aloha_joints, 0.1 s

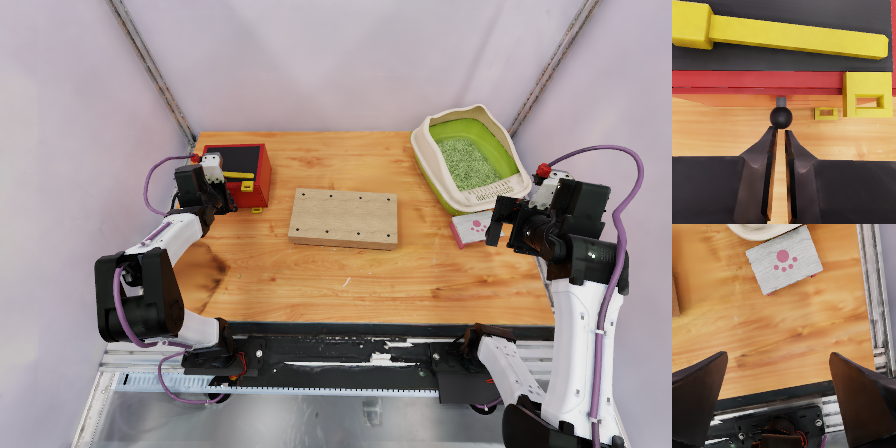R joints -14 49 67 -62 -2 -2, 210 -348 254, 69 -13 -71, -18 -98 0, 87. L joints 8 85 47 2 5 3, 400 349 108, 81 3 -59, 4 -100 1, 7. Camera -115 11 854, 50 2 -86, 2 -100 -2
[0.146, 1.477, 0.814, 0.036, 0.092, 0.059, 0.08, -0.237, 0.863, 1.162, -1.085, -0.036, -0.040, 0.99]

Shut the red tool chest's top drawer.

[0.184, 1.433, 0.878, -0.150, 0.139, -0.073, 0.09, -0.237, 0.863, 1.162, -1.085, -0.036, -0.040, 1.00]
